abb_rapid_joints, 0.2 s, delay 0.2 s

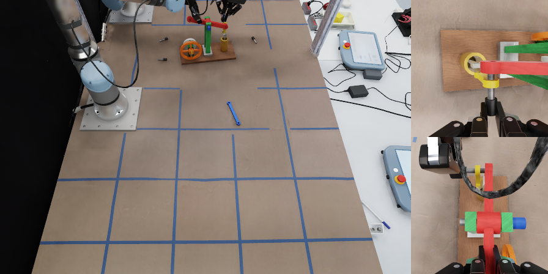R joints 122 -89 115 -135 -98 22, 406 -9 208, 32 6 -95, 13 -99 -2, 13. L joints -105 -114 -83 -85 82 -293, 528 56 168, -25 -8 -97, -96 -13 26, 13. Camera 426 -1138 1018, 0 51 -86, 100 -1 0
T_ROB_R: MoveAbsJ [121.9,-89.0,115.2,-134.6,-97.6,22.0], vmax, fine, tool0;
T_ROB_R: g_MoveTo 12.5;
T_ROB_L: MoveAbsJ [-105.3,-114.4,-83.0,-85.0,82.3,-292.8], vmax, fine, tool0;
T_ROB_L: g_MoveTo 13.3;

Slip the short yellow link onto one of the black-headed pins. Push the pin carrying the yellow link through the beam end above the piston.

T_ROB_R: g_MoveTo 0.2;
T_ROB_L: MoveAbsJ [-103.4,-113.0,-85.8,-82.2,78.4,-288.0], vmax, fine, tool0;
T_ROB_L: g_MoveTo 0.0;
